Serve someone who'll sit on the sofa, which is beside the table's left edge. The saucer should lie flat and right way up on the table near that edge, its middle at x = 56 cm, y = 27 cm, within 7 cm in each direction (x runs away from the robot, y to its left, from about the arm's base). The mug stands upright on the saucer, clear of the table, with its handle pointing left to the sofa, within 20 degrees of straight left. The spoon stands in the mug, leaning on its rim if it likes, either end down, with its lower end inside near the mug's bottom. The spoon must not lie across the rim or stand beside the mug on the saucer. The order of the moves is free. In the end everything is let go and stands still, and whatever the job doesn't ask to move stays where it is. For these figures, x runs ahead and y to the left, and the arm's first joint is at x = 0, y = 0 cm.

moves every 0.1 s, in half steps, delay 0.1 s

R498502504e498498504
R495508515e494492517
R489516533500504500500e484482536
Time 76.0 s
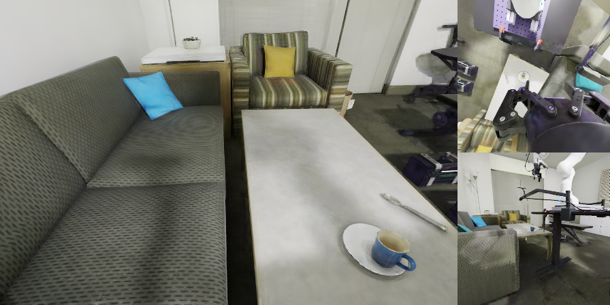C533 R584467272496600494410494458088e643381173

R484530558e472470563
R478544583500508500500e461462592
R477560605500512500500e448456622
R474576623498514498500e437456649
R476596635498516496500e429462672
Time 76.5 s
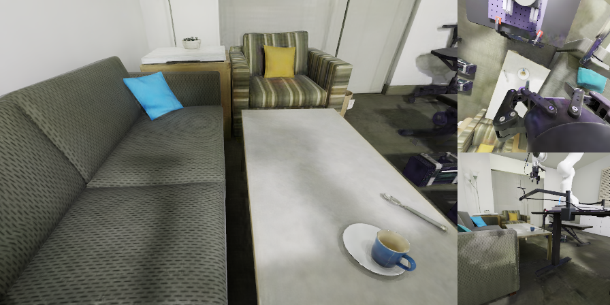C533 R581474282494600496408493460088e639377183

R477618645498516496500e421472695
R477640651498518496500e417490712
R483664650498518496500e416510722
R489684648497518494500e417534730
R498704639499518494500e419558729
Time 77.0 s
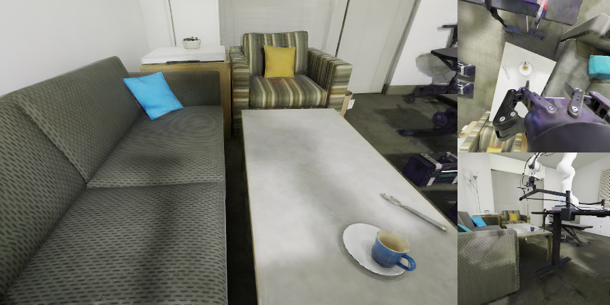C533 R577496305494600497405493469088e627374213

R503718626499518494500e422582723
R511730609499518494500e429604714
R519736592501518494500e438622699
R528736574501516494500e448636682
R534732555504514496500e456646661
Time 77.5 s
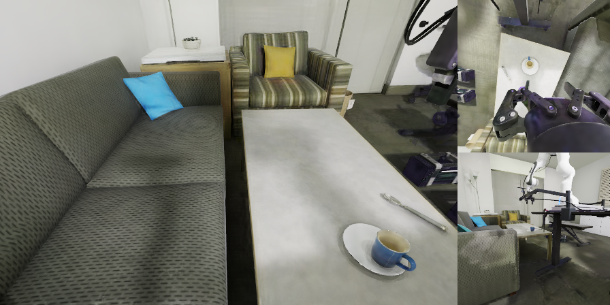C533 R580536322497600497402496479088e615387249

R536720539504512496500e466650638
R539704524504512496500e474648617
R537684512504510498500e480640597
R535660505504508498500e486628576
R528632501504506500500e492610557
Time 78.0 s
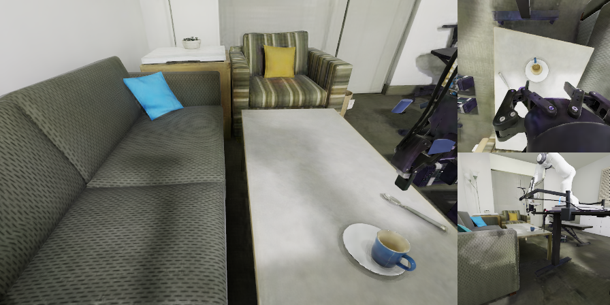C533 R588574324500600498401499486088e609411272

R522602502504506500500e496586543
R515566507504504500500e499560526
R507534511e501534514
R502512516
R500500516
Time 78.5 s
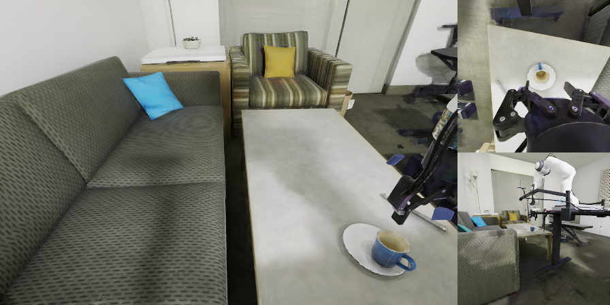C533 R592591322500600498401500488088e607425279

R501496514
R503496510
R503498508
R503498508
R503498506
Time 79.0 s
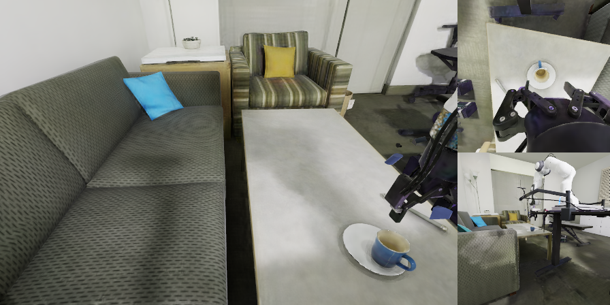C533 R592591323500600499401500488088e607426279

hold
hold
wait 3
R498530500
R498560502
R499588506
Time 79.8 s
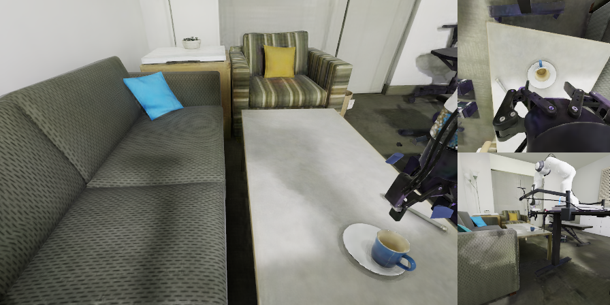C533 R592592324500600500401500489088e608427280

R499582506
R497592510
R497592512
R497590514
R497582514
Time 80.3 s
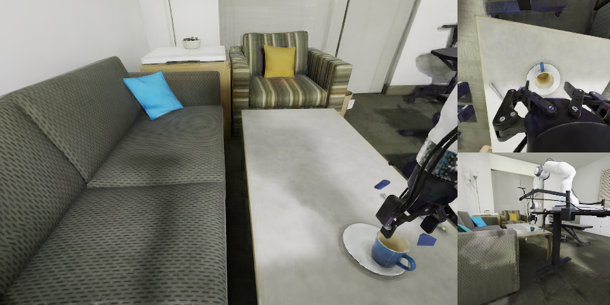C533 R592605324500600499401500489088e607439283

R497574514
R499562512
R499552512
R499536510
R499530508
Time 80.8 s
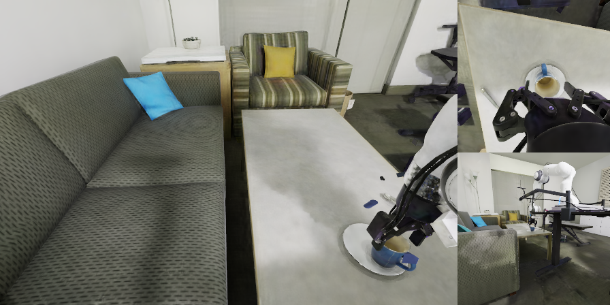C533 R592616324500600499401500489088e606450284

R501526506
R501518506502500500460
R500514504502500500460
R500510504500500500460
R500506502500500500460
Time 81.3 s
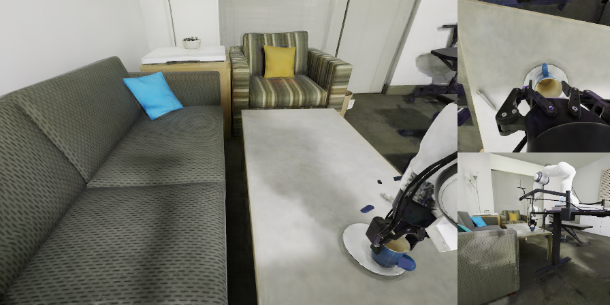C533 R592619325500600500401500489070e606453284

R502506502500500500460
R502506500500500500460
R502506500500500500460
R502506500500500500460
R502504500
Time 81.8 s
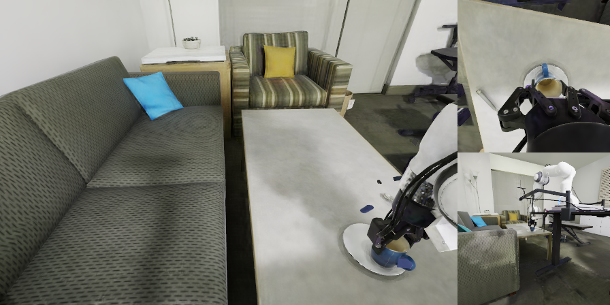C533 R592619325500600500401500489064e606453284

R502504500
R502504500
R502504500
R502500500
R502494500
R502488500
R502480500
R502480500
R502482500
R502482500
R500482500
R500482500
R500482500
R500482498
R500482498
R502484496
R501488494
R501492492
R501496494
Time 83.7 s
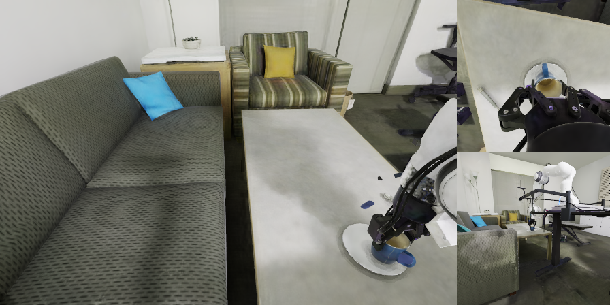C533 R592617326500600501401500489064e607452284

R502500496
hold
hold
hold
R493500513500516500490
R489500525500532500490
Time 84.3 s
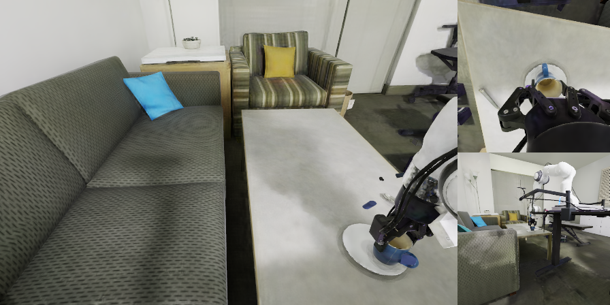C533 R592617325500600500401500490064e606451284

R484500538500546500490
R476502545500552500490
R477504534500576500490
R482508522500600498490
R487510511498616498490
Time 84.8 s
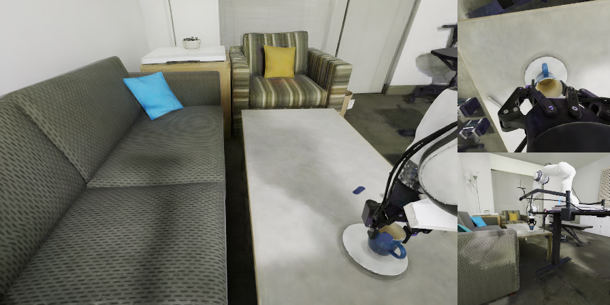C533 R591615330499600500402499522064e605451283

R491512507498622498490
R490512505500626498490
R491514507500626498490
R493514507500628498490
R491516507500628498490
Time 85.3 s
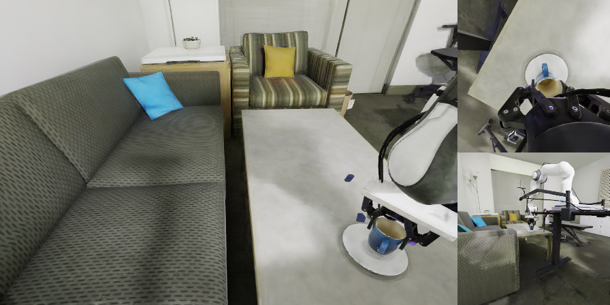C533 R590615330500600499446501584064e597451280

R491526509500606500490
R491536509502584500490
R491542507502552500490
R493546507502530500490
R493540507500516500490
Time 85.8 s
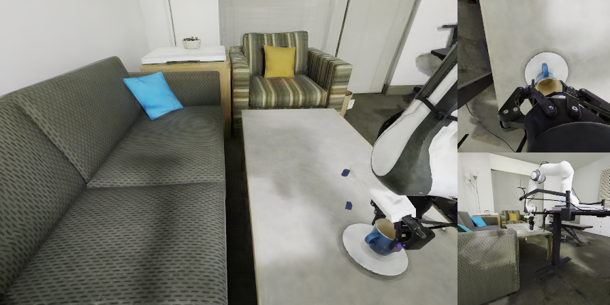C533 R590616330500600499499501600064e592452278

R493532509500510500490
R491526509500506500525
R491522509502504500525
R489520507502504500525
R490522505502504500518
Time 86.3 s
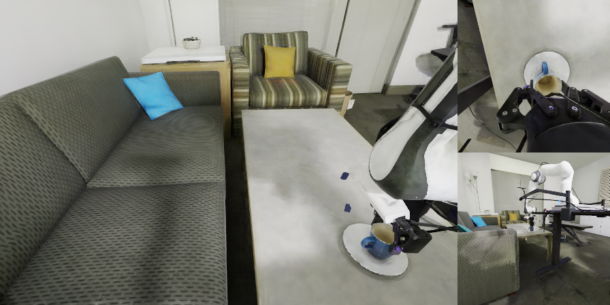C533 R590618331500600499503501600074e591455278

R492520503500502500509
R496518502
R498512502
R500506502
R500500502
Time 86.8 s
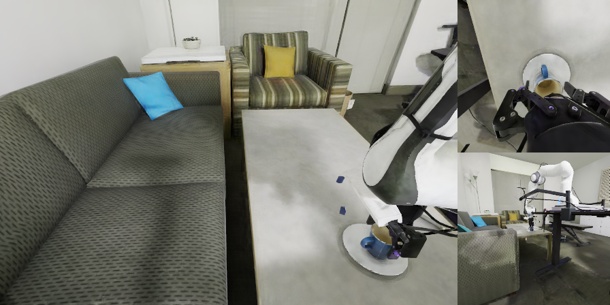C533 R589621331500600500504500600088e590458277

R500496500
R500494500
R500494498
R502474498
R502454498
R500426496
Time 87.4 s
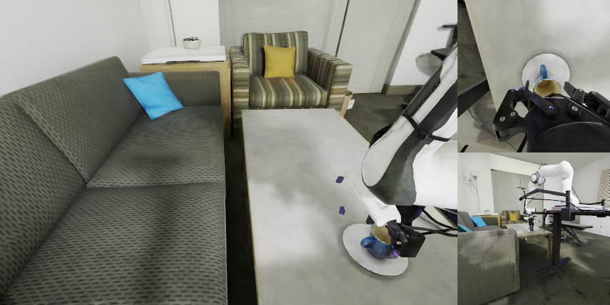C533 R589621332500600500504500600088e590458277

R501402492
R511416485
R522436480
R550462475496496500500
R570482473496494500500
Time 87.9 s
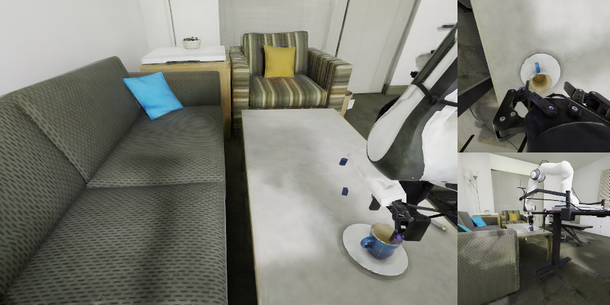C533 R590611334500600501506499600088e591450277

R570488479498494502500
R565488485500494504500
R547486489501494506500
R533484489501492506500
R525482489502492504500
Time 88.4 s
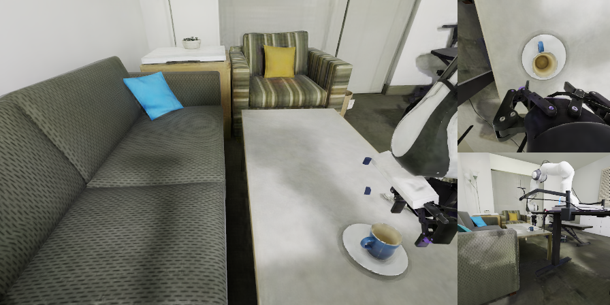C533 R602612332500600499506501600088e597448280

R517482490502492504500
R515482490502492504500
R513482491502494504500
R515482490502494504500
R515482490502494504500
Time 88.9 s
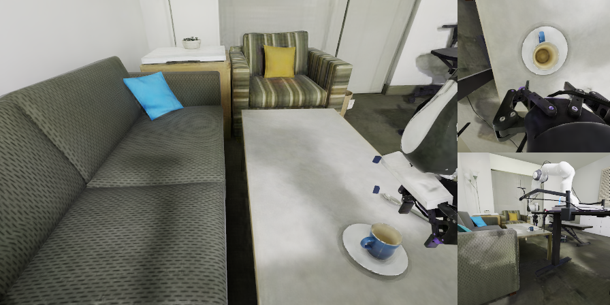C533 R607612332500600499505501600088e601448282

R511482491502494502500
R505480491502494502500
R499480492502492502500
R495480492502492502500
R495480492502492502500
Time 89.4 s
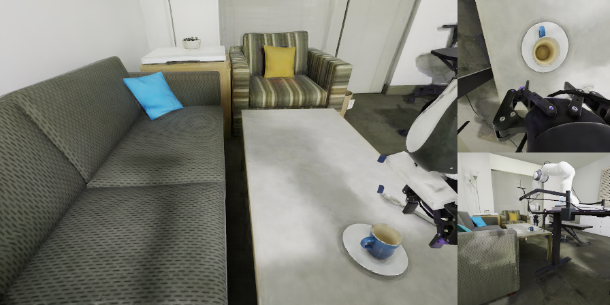C533 R609612332499600499505501600088e603448283

R497480492502494502500
R497482492
R499486494
R502492496
hold
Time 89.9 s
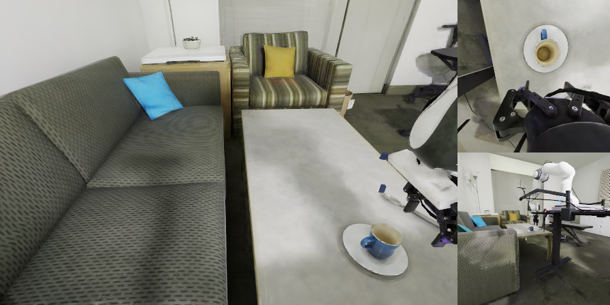C533 R608610331499600500502500600088e604446283

hold
R500506500
R498506502
R498506502
R500506504
R500506504
R500506504
R500506504
R500506504
R500506504
R500506504
R500506504
R500504502
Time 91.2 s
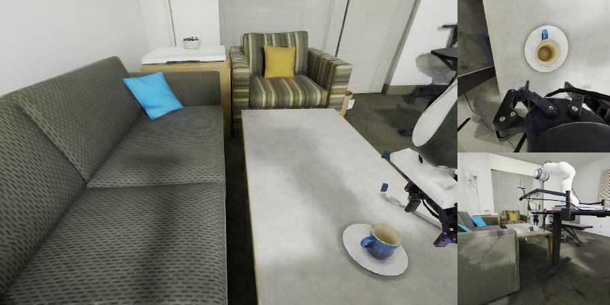C533 R608609331498600499502501600088e605445283

R500504502
hold
hold
hold
hold
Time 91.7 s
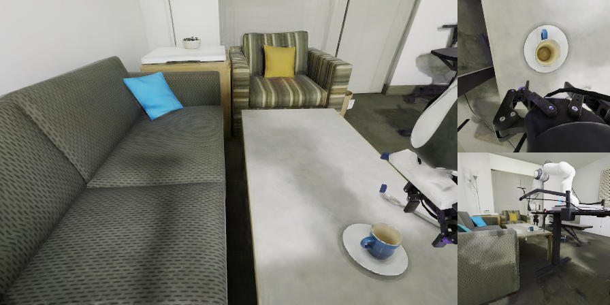C533 R608610331498600500502500600088e605445283

hold
hold
hold
hold
hold
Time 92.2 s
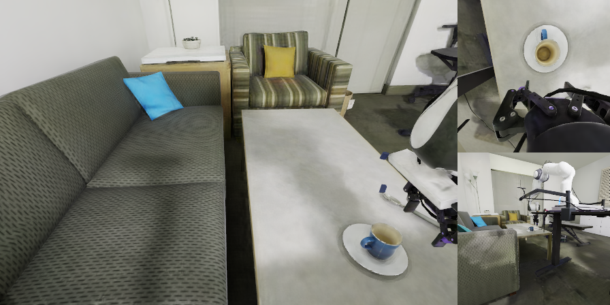C533 R608610331498600500502500600088e604446283

hold
R500512500
R500524500
R498554504500498500500
R497580508
R495582511500496500500
R495590511
R495594515
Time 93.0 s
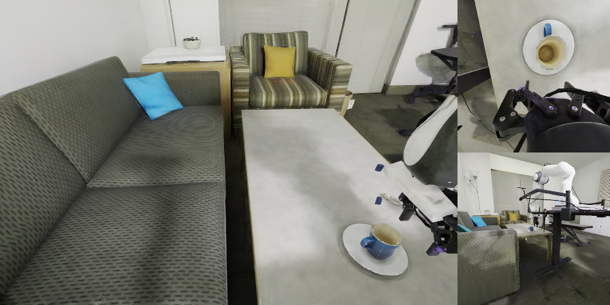C533 R608618331499600499501501600088e604454283

R495580515
R495568515
R491548511
R485532512
R471516509
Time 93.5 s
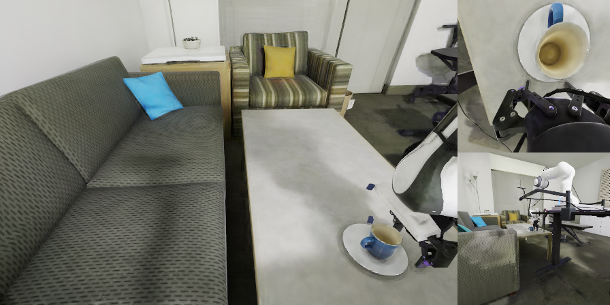C533 R608631332500600500500500600088e604466282

R458508506
R446504503
R440502500
R436504499
R433504497
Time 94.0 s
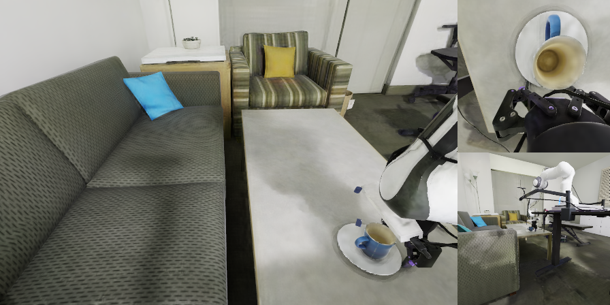C533 R601632333500600501500499600088e600469280

R434504499
R436504499
R436504499
R436506499
R436506499
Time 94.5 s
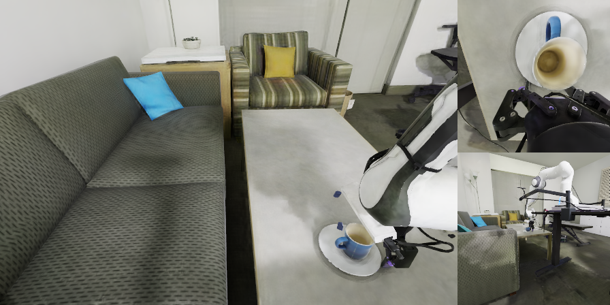C533 R589632333500600501500499600088e593470277

R438506498
R436506499
R436506499
R436506499
R436506499
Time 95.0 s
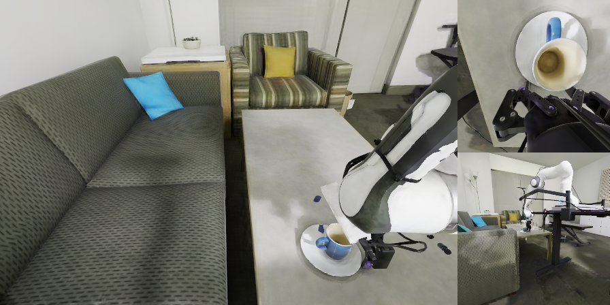C533 R577632333499600501500499600088e587471272

R436506501
R438506500e488518485
R438506500e491520487
R438506500
R442506500
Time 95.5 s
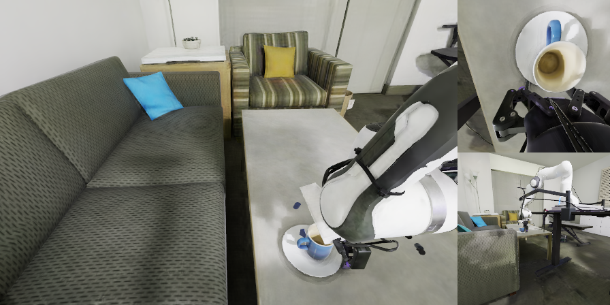C533 R565631332499600501499499600088e583473269

R446506500
R468502499
R488500499
R518468500
R540438500
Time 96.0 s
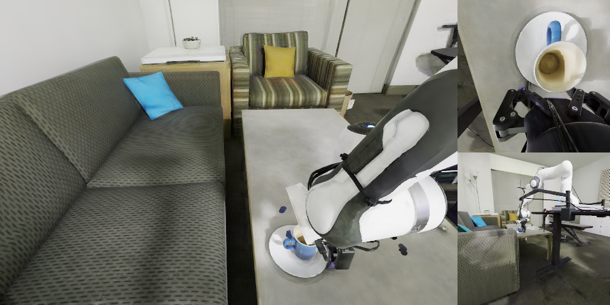C533 R558631333499600501500499600088e580474267

R556396500
R564360497494504501500
R572364501492512501494
R578382500492520503494
R584406499492526503495
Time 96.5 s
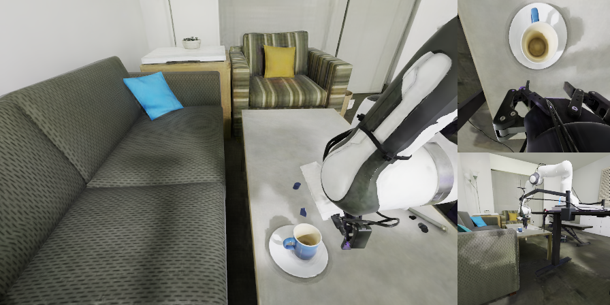C533 R568618338501600503504497600084e581462270

R591438501492530503494
R593460507492534505494
R583474510492534505494
R580480514492538505494
R578482520493540507494
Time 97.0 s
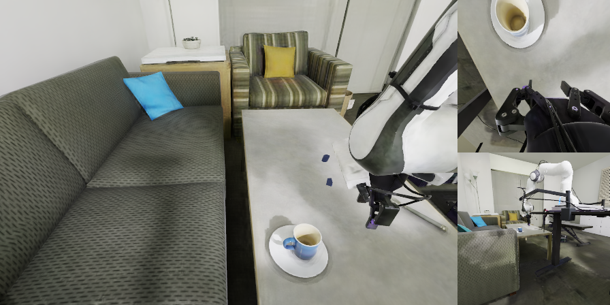C533 R585610343503600503523496597075e587453274

R570482521493540507495
R569484527493540509494
R570484533495540509494
R564488534495538509495
R566490535497540508494
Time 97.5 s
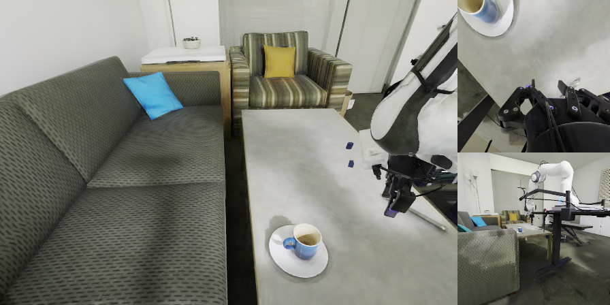C533 R601608349504600502545497589063e593453278

R568494537497540508494
R564498538497540508494
R568502539497540508494
R569506541497538508494
R564506540499536508495
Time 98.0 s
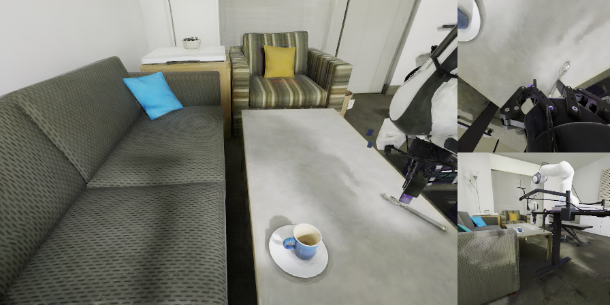C533 R616606356503600501565497576053e599454281

R543508530499528508500
R533508527499524508494
R524508522499522508494
R522506522499520506500
R520506518499518506500
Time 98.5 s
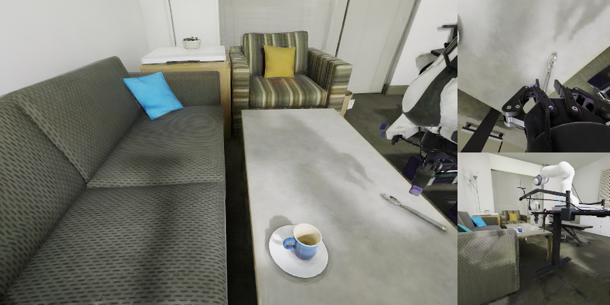C533 R627606361503600501576497565044e605457283

R516506516497514508500
R514506515497512508500e529512509
R511506513499512508500
R513506513499512508500
R511506511497510508500
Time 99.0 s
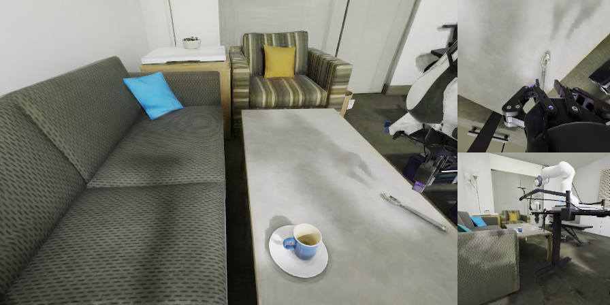C533 R631606364503600501581497558044e607459284

R507504509497508508500
R503504506497506506500
R498504504497504506500
R496504500497502506500
R496504500497502506500
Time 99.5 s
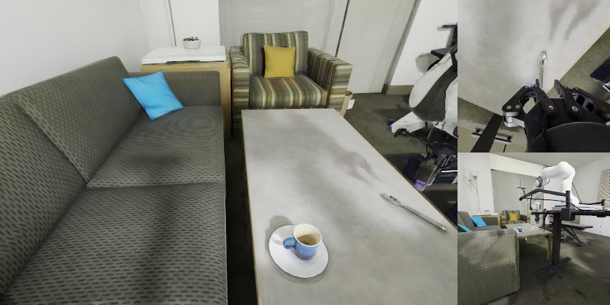C533 R633606365502600501583498555044e609460285

R498504500496502504500
hold
hold
hold
hold
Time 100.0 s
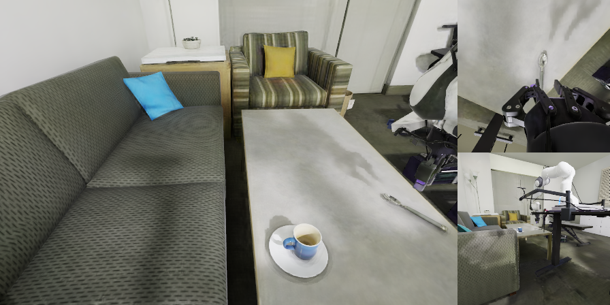C533 R633607366501600499584500555044e610460285

hold
R496500498
R496500498
R498530498500500502489
R498558498500502502489
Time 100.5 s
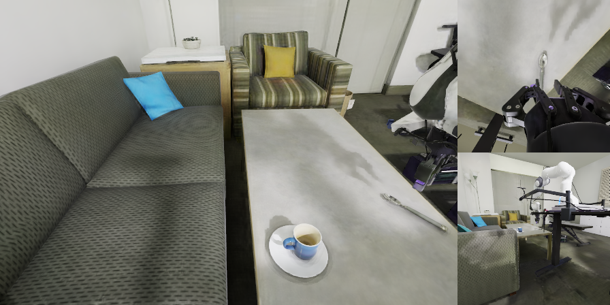C533 R633607366500600499584500555043e610462285

R500558498500502502492
R504574500
R504584504502502502500
R503566510
R501564510
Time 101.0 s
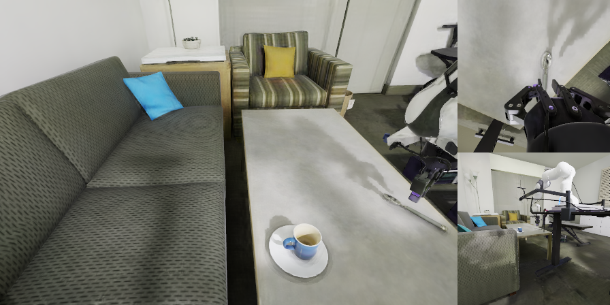C533 R632618364499600498584502554033e613470284

R499560512e537568488
R497548512e535558490
R497540512
R501526514
R499518512
